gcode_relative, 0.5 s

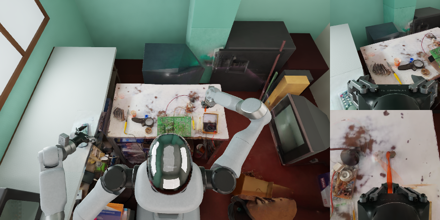R 609 -281 37, 24 -3 -97, -9 -100 1, 12. L 306 456 273, 76 -32 -57, -41 -91 -2, 102. Camera -138 6 1298, 50 2 -87, 3 -100 -1

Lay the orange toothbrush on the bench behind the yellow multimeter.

T1 G91 G1 X13.3 Y-34.7 Z49.2 A0.0 B-3.5 C2.7 S0.0
